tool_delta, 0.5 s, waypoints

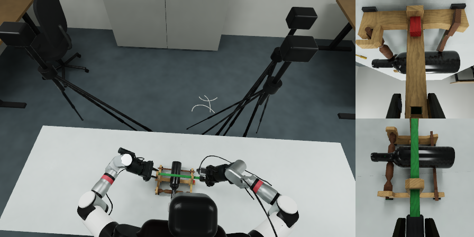R 164 1205 268, -69 72 7, 10 0 99, 23. L -127 1228 298, 58 82 -6, 10 0 99, 28. Camera 1395, 1 87 50, 100 -1 0

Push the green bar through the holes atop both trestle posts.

R505500504501501499477 L501500499500500500473
